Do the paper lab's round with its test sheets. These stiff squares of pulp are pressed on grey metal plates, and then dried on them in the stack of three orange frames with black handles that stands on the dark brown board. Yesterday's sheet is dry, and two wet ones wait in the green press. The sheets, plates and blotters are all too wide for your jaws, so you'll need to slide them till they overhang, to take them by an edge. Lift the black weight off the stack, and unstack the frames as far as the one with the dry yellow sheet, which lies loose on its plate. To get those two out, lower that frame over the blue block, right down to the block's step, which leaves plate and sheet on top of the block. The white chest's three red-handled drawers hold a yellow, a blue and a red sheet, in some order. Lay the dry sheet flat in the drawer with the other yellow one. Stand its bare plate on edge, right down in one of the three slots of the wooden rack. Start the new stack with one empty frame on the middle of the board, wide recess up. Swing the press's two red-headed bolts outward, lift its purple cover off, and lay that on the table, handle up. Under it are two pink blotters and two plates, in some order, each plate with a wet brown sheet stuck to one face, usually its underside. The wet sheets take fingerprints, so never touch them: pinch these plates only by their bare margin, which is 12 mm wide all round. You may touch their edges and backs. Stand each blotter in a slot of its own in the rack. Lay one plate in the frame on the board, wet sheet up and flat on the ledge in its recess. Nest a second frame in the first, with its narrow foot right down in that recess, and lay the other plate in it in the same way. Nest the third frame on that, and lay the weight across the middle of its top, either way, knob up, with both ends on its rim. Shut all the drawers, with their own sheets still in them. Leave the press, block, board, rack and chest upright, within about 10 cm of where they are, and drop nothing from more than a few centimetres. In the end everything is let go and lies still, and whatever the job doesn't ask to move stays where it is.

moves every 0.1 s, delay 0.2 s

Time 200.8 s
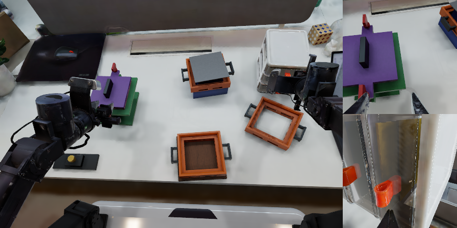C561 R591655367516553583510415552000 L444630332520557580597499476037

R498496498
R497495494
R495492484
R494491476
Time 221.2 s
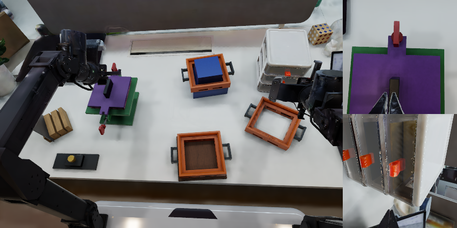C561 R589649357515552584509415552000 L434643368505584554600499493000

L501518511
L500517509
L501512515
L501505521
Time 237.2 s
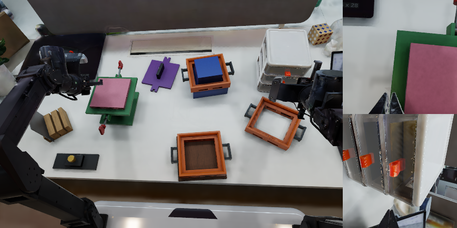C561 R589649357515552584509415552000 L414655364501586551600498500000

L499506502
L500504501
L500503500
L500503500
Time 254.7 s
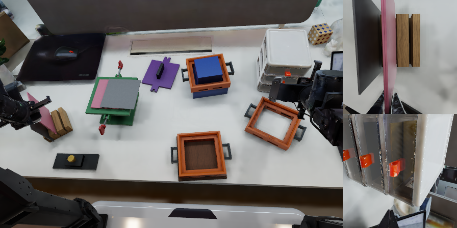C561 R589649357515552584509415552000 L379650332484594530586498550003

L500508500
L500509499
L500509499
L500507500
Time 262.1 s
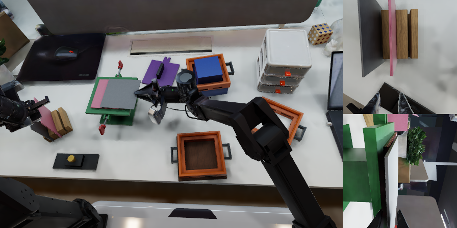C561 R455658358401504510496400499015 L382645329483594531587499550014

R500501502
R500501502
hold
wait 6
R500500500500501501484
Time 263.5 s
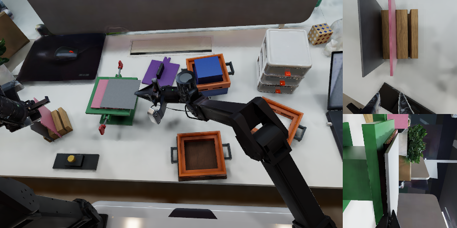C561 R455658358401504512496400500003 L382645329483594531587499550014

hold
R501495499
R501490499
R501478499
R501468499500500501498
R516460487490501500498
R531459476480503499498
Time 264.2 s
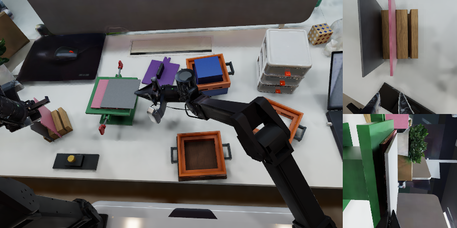C561 R455657358401506512494400501003 L382645329483594531587499550014

R540459470474504498498
R542463470471506498498
R539473473468509497498
R535479475467512497498
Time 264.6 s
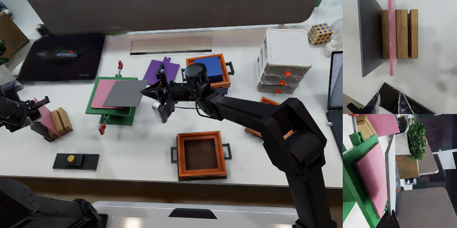C561 R466643349402512514492404527002 L382645329483594531587499550014

R530485480467515496498
R527487483467517496498
R523491485468518495498
R521494486468519495498
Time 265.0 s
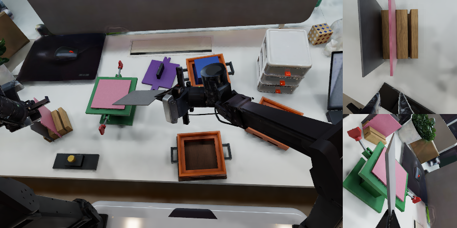C561 R478636339406524523495423564002 L382645329483594531587499550014

R519496487469519494498
R518498488469520494498
R517497489471522494498
R517495489473525495498
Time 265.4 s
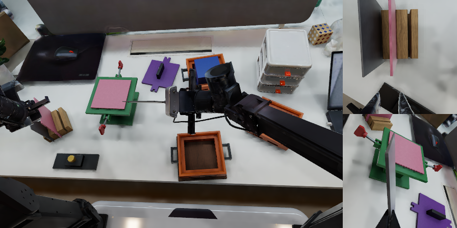C561 R486635334415543532509453588002 L382645329483594531587499550014

R519496489475527495498
R521496488476528496498
R524497486475527497498
R526497483473526499498
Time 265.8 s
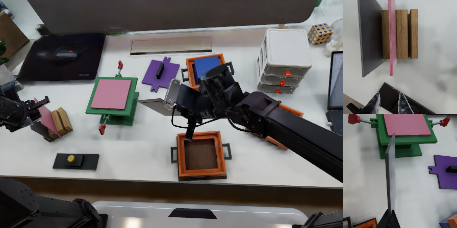C561 R491636330429559537531479593002 L382645329483594531587499550014

R529497480470521504498
R531497476468516508498
R531496474469508517498
R529497472471502523498
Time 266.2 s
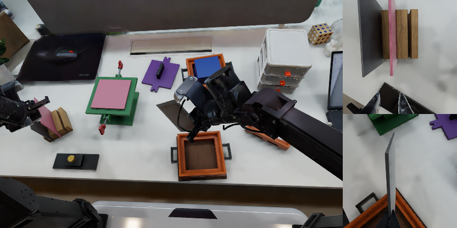C561 R503636323443575533561512579002 L382645329483594531587499550014

R524499473472501526498
R521499476472502526498
R514501482470506520498
R509503488469510514498
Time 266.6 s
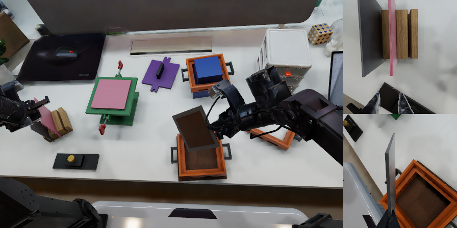C561 R515637315429569516561548564002 L382645329483594531587499550014

R505509493468513507498
R503516496467515503498
R499520497473512501498
R496522497480508502498
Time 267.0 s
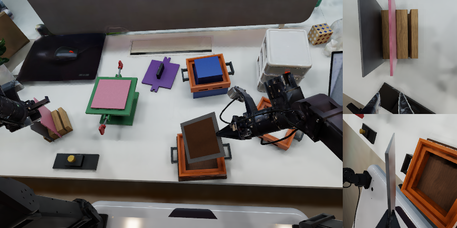C561 R521642311420559504558577527002 L382645329483594531587499550014

R494515499490504503498
R494508499496501504498
R494500500499499504498
R496497499499498504498
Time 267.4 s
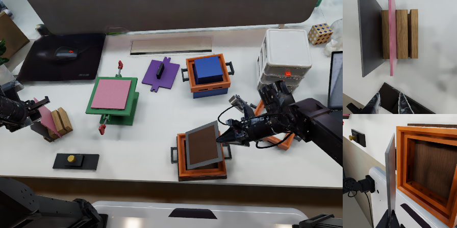C561 R521651310421561500561579503002 L382645329483594531587499550014

R496496498499498504498
R496495498500498504498
R496494498500498504498
R496494498500498504498
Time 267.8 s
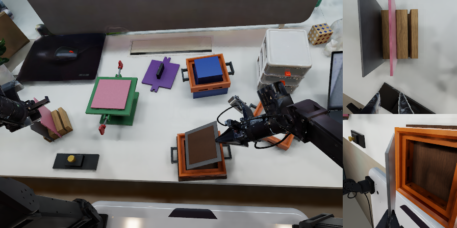C561 R521652311421561500561579502002 L382645329483594531587499550014

R496495498499498504498
R497495498499498504498
R496494498500498504498
R496494498500498504498
R496494498500498504498
R497494498500498504498
R497494498500498504498
R496494498500498504498
R496494498500498504498
R496494498500498504498
R497494498500498504498
R497494498500498504498
R497495498500499503498
R497495499500499503498
R498496499500499503498
R498496498500499503498
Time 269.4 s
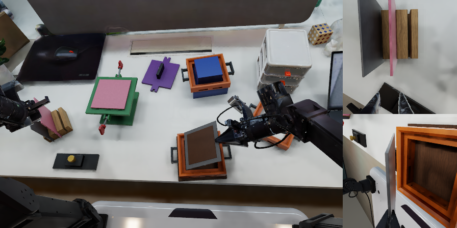C561 R520652311420560499560580502002 L382645329483594531587499550014

R498496499500499503498
R498496499499499503498
R498496498499499503498
R497501498499499503498
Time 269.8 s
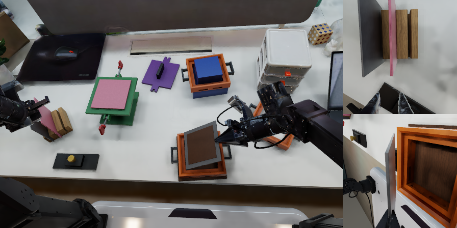C561 R520652311420560500560580502002 L382645329483594531587499550014

R496506498499499503498
R495512499499499503498
R494515499499499503498
R494514499499499503498
R494511499500499503498
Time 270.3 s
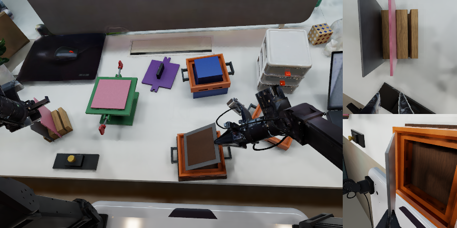C561 R520656310420560499560580502002 L382645329483594531587499550014

R495507500
R496506500
R497503500
R498501500
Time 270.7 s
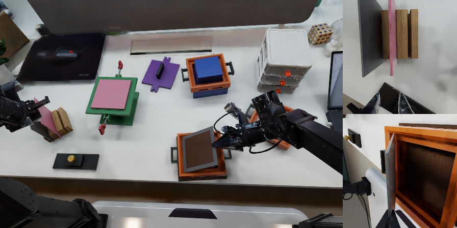C561 R518660310419559499559581502002 L382645329483594531587499550014

hold
hold
hold
hold
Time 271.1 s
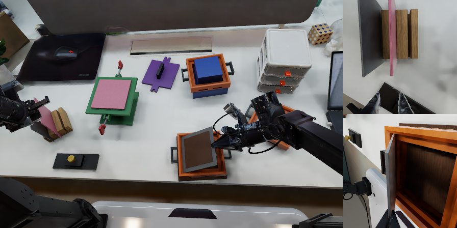C561 R518661310419558499558581503002 L382645329483594531587499550014

hold
hold
R501503500500500500528
R502507500499500500528
R503510500499500500520
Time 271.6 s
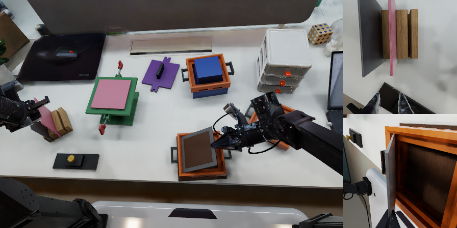C561 R518661310418557499557582503006 L382645329483594531587499550014

R504511499
R503510499
R503510500
R503510500
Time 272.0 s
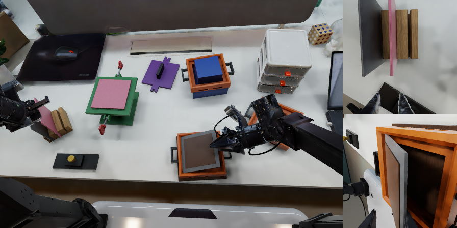C561 R519665310418558499558582501029 L382645329483594531587499550014

R503510500
R503509500
R503508499
R506504499
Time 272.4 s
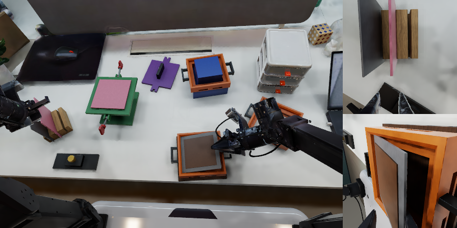C561 R520668310418558499558582501029 L382645329483594531587499550014

R510500500
R515497499
R518495499
R521481501500501498500
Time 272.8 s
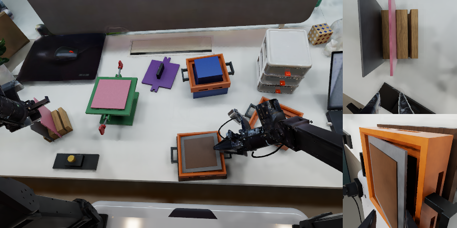C561 R523670311418557499557582502029 L382645329483594531587499550014

R524468503500502496500
R525476517501509485500
R527495528501516474500
R528509537501522468500
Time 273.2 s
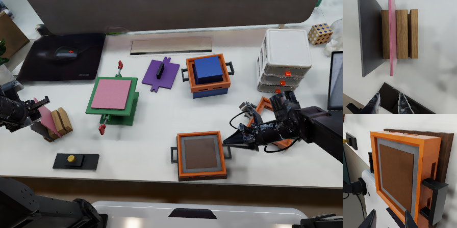C561 R530662313419559503559581501029 L382645329483594531587499550014

R528511541501524467500
R527513542500525466500
R529513541500525466500
R530512540501526466500
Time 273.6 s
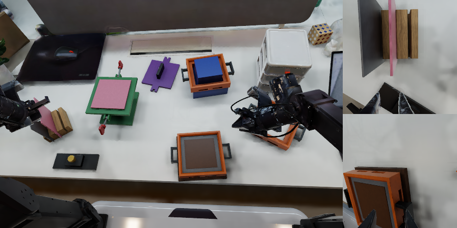C561 R539663327448583520582555486029 L382645329483594531587499550014

R531511539502526466500
R528508534502523470500
R527506529502520473500
R522503519501515480500
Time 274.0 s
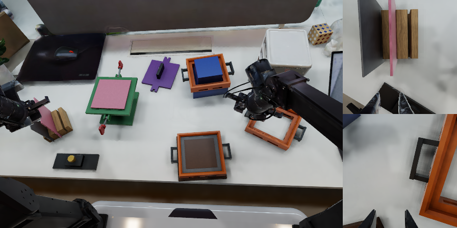C561 R547667341485595528590525465029 L382645329483594531587499550014

R518501511501511485500
R513499504501506490500
R510498501501503493500
R508498499500502495500
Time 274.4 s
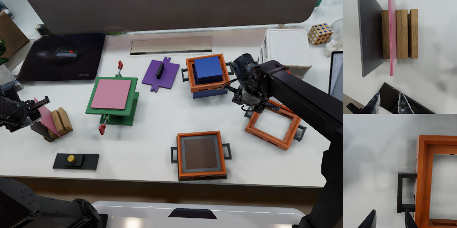C561 R553669350514595529586503448029 L382645329483594531587499550014

R507498499500502496500
R507498499500502496500
R507498499500501496500
R507498499500501496500
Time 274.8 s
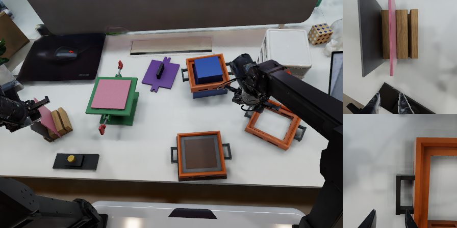C561 R554669350516594529585502448029 L382645329483594531587499550014

R507498499500501496500
R507498499500501496500
R507498499500501496500
R507498499500501496500
R506498500500501497500
R504499500
R502500500
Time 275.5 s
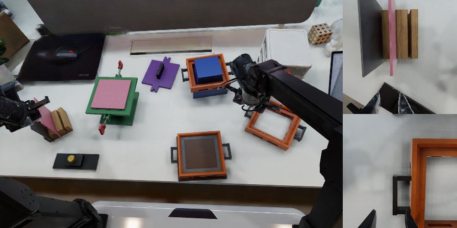C561 R554669350517594529585500447029 L382645329483594531587499550014

R502500500
hold
hold
hold
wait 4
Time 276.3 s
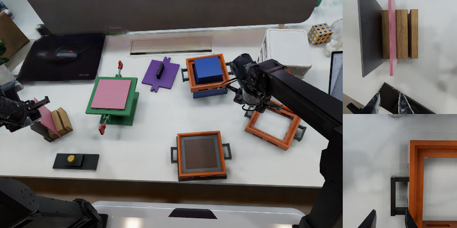C561 R555669350519594529585499447029 L382645329483594531587499550014

hold
R500505501500500500491
R501509502500500500491
R501519503500500500494
R501527504
R500527505
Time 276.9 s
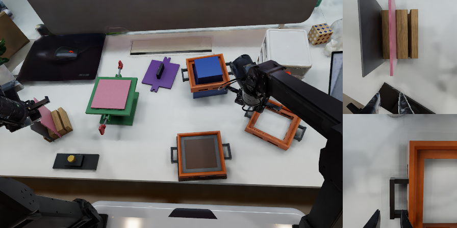C561 R556671350519594528584499446021 L382645329483594531587499550014

R500523506
R499515506
R499511504
R499505502
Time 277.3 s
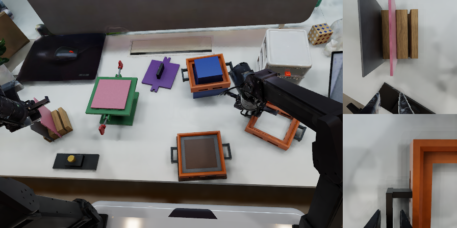C561 R556680351519594528584498446020 L382645329483594531587499550014

R499503500
hold
hold
hold
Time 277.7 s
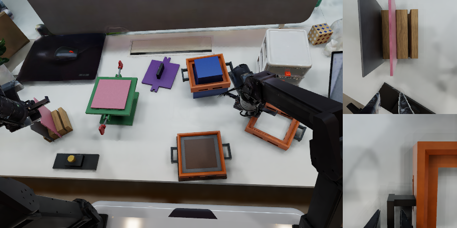C561 R556682352519594528584499446020 L382645329483594531587499550014

hold
hold
hold
hold
R499500500500500500479
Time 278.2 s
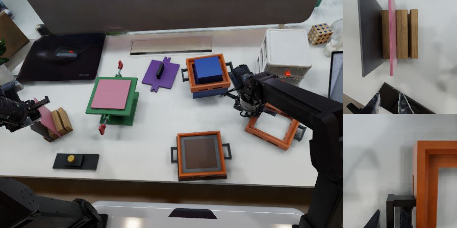C561 R556682352519594528584499446020 L382645329483594531587499550014

R499499500500500500479
R500500500500500500492
R500500500500500501495
R499500500500500501495
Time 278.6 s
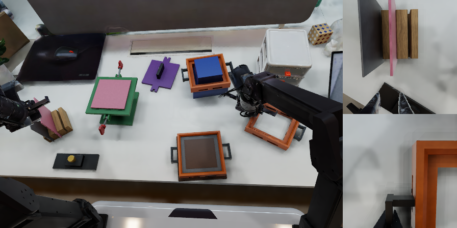C561 R556682352519594528584499446006 L382645329483594531587499550014

R499500500500500501495
R500493500
R500487500
R500475500
R501464501
R486460490501496499495
R471461478501492499495
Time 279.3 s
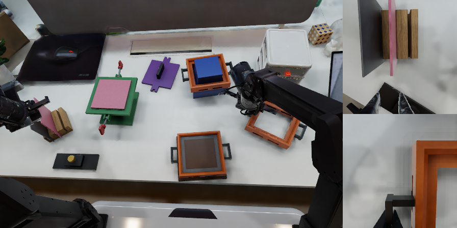C561 R556678352518594528585500447006 L382645329483594531587499550014

R452466465500488499495
R445469461500487499495
R442477459501486498495
R442483459501486498495
